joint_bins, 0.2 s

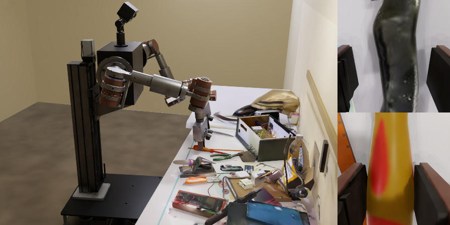R joints -15 80 1 -79 71 84 95, 510 -117 26, 8 -2 -100, -21 -98 0, 27. L joints -114 -90 146 -108 -13 112 -57, 532 149 23, 20 -6 -98, -27 -96 0, 44. Torso joints 465. Base. Camera 529 -1907 869, -10 93 -34, 99 11 0

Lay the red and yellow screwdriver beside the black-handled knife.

131 127 130 126 131 131 128 0 125 127 127 124 126 135 128 155 128 128 128 128
